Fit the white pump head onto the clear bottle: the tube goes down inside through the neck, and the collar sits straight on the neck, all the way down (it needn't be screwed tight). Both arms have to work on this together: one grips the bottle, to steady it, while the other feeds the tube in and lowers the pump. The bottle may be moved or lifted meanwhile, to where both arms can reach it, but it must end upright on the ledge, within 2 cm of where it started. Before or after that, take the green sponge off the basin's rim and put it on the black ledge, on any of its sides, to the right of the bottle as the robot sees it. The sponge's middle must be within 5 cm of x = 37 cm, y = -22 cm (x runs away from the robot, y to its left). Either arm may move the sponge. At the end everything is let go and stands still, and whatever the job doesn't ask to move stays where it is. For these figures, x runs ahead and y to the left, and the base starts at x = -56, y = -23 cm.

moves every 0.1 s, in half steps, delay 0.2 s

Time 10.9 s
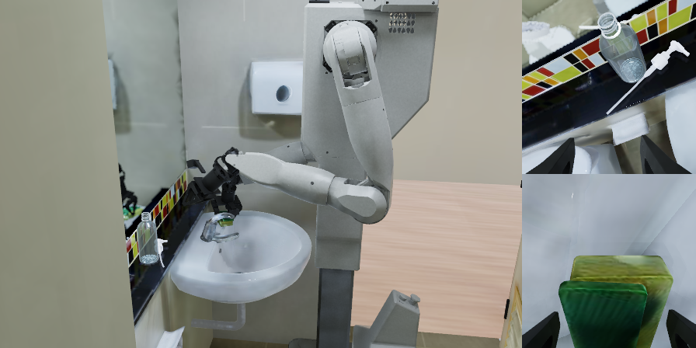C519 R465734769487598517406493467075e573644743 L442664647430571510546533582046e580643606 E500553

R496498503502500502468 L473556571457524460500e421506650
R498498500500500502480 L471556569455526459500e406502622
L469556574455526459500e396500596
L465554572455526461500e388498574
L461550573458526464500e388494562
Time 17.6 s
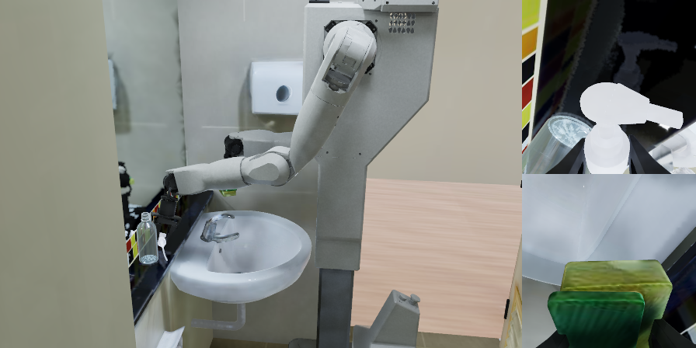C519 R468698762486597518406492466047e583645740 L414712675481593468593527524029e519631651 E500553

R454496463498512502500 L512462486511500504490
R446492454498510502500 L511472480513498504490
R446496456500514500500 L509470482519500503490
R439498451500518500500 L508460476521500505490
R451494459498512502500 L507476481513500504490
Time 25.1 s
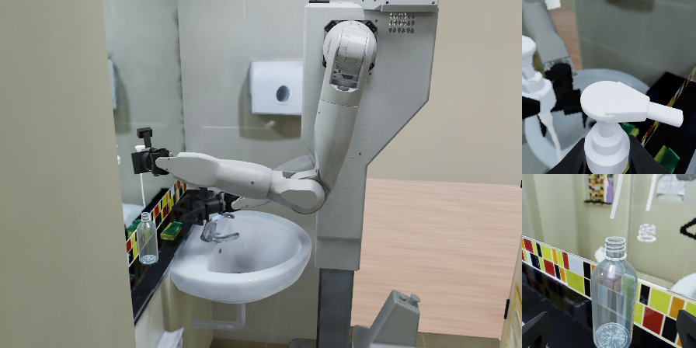C519 R428682671412500452452499588089e577644715 L403631661452527584587500550029e534641621 E500553

R501498494
R503500493
R501500494
hold
hold
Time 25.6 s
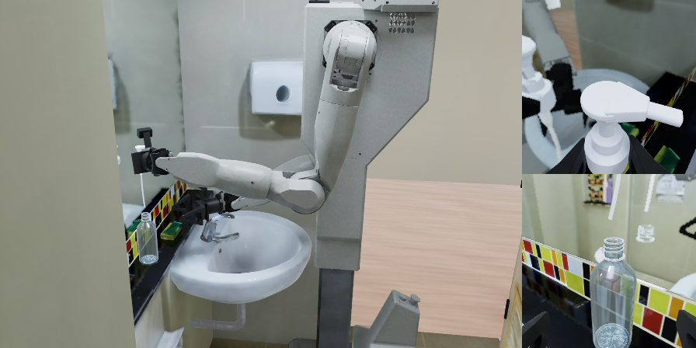C519 R428682671412500452452499588089e577645715 L403631661452527584587500550029e534641621 E500553

hold
R482514491 L500502500
R463528482 L498506502
R443534475 L498510502
R436526468e407488501 L500510502
R440522467e410486506 L500506502
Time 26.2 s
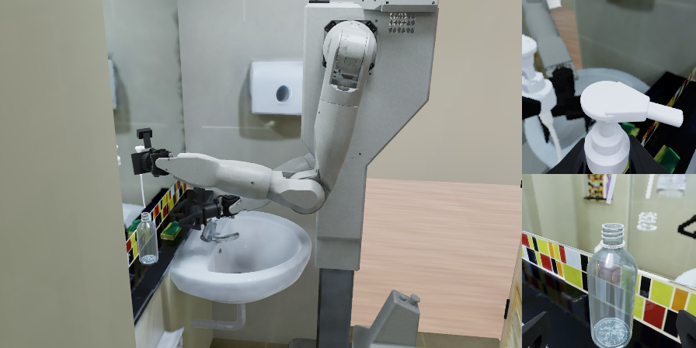C519 R425688670412502452452500588089e571644715 L403631661452527583587500550029e534641621 E500553

R443518475 L501508504
R444520491 L501508504
R464512489 L501506504
R471500480 L500506502
R468492479e454486505 L500506502
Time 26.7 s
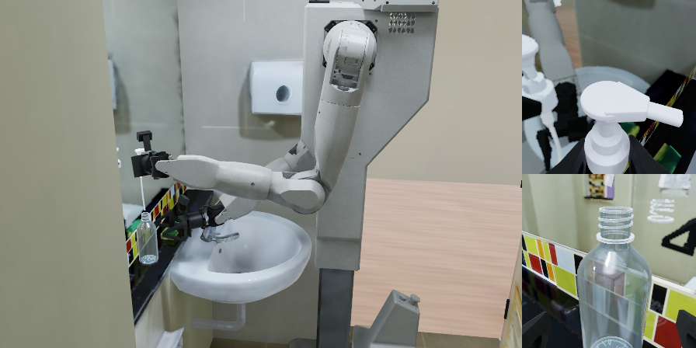C519 R412694663412501452452499588089e552641713 L402633661452527583586500550029e535642621 E500553

R473502480e453486507 L500506502
R478496491 L501504504
R477496508 L501504504
R484500499 Le500500490
R487502492 L500502502e500500490
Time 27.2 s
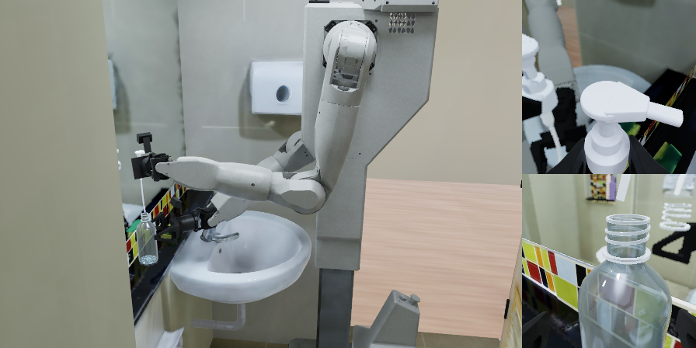C519 R406693658413500451451499587089e544638712 L402635661452527583586500550029e535642621 E500553

R488498488e475490506 L502504502
R486494486e473490508 L500504498
R482492491 L498504498
R483494505 L500502498
R492500503 L500500498
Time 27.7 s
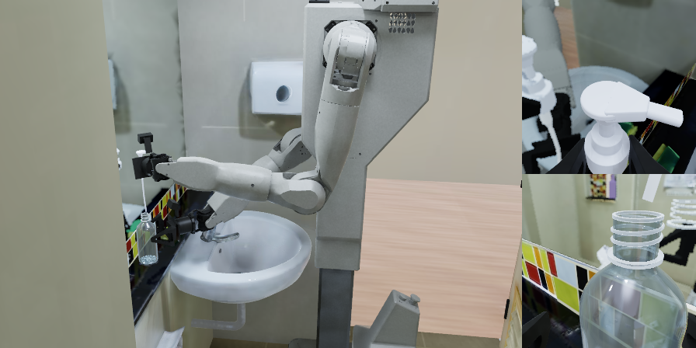C519 R404694655413501451451500587089e539636713 L403636663453527584587500549029e535642621 E500553

R498500500
R500500498500500500469
R502500498500500500469
R502500498498500500481
R502500498498500500494
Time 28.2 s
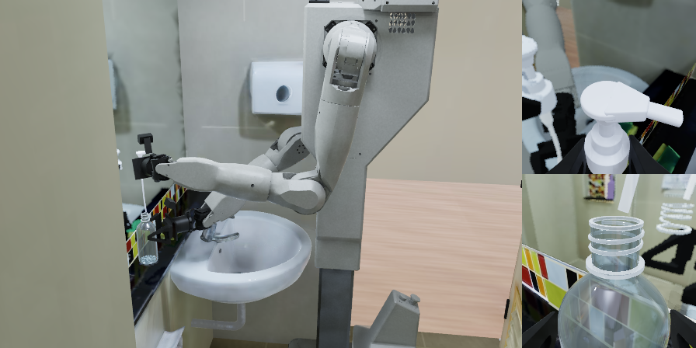C519 R402694657413501451451499587071e537635713 L403636663452527584587500549029e535642621 E500553

R500498498500500500494
R500498498500500500494
R500500500500500500504
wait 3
L497516494
L496530490
L498546488
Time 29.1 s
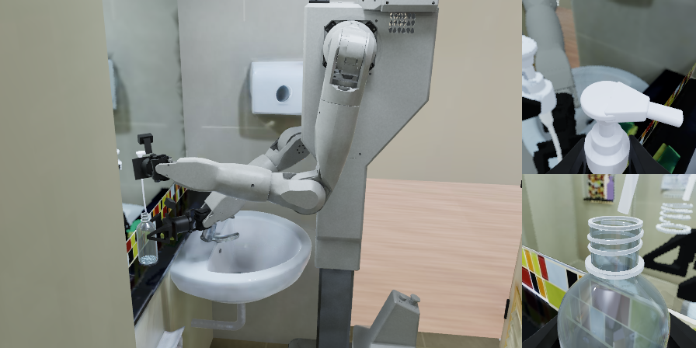C519 R402694657413500452452500587065e537635713 L403636663452526584587500549029e535642621 E500553

L500552490
L503564491
L503574491
L503552493
L503552495
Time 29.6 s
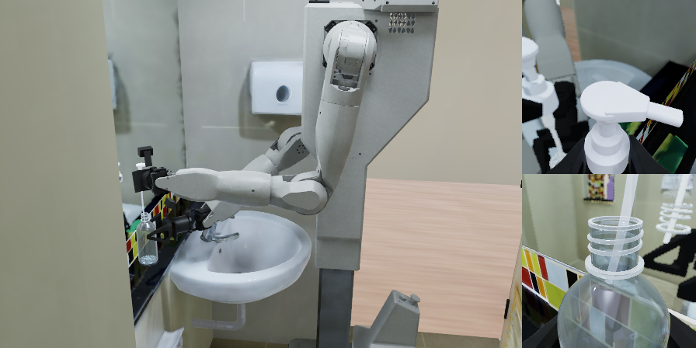C519 R402694657413500452452500587065e537635713 L402646661452527584587501549029e536642620 E500553

L501556496
L499542496
L500540498
L500536498
L500534500
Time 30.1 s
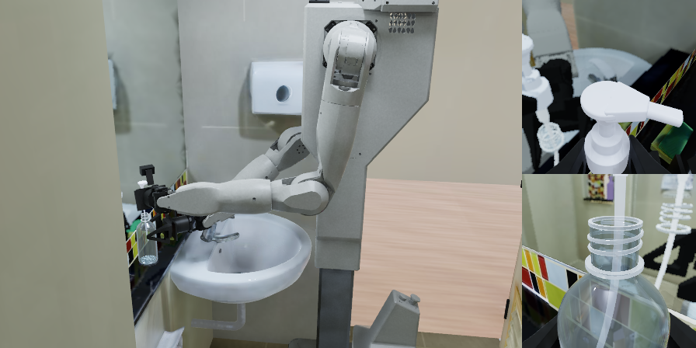C519 R402694657413500452452500587065e537635713 L403662659453527584587499549029e537642620 E500553

L498524500
L498518502
L498514502
L499514504
L497514505
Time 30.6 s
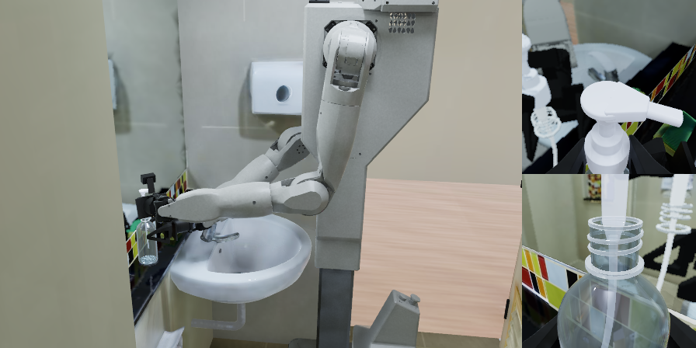C519 R402694657413500452452500587065e537635713 L403668659452527584587500550029e537642620 E500553

L495512505
L494510503
L496506503e495498493
L496500503
hold
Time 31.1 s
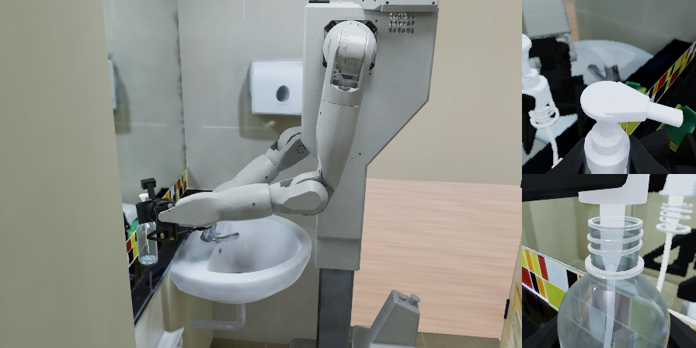C519 R402694657413500452452500587065e537635713 L403672659452527583587500550029e537642620 E500553

hold
hold
hold
hold
hold
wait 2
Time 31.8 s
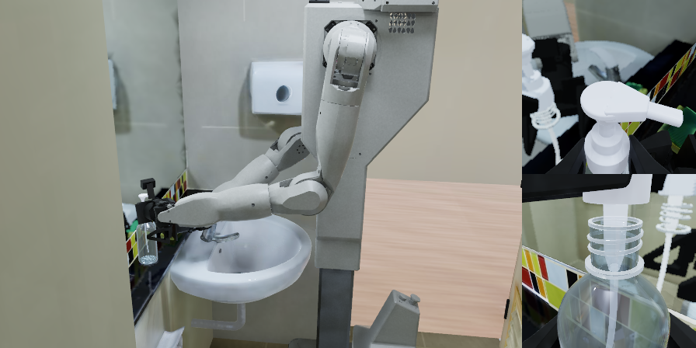C519 R402694657413500452452500587065e537635713 L403672659452527583587500550029e537642619 E500553

L502506502
L505510503
L504516501
L504518501
L502520502
L502520502
L500514500500502500490
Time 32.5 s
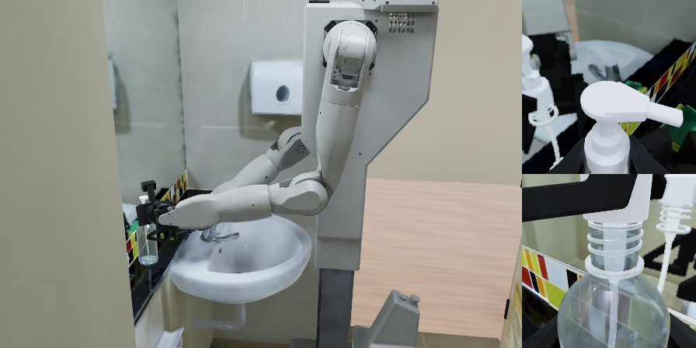C519 R402694657412500452452500588065e537635712 L403674659452526584587500550029e536642619 E500553

L500508502500514500490
L498508500500526500490
L498502498498520500521
L496500499498508500521
L498502498500498500517
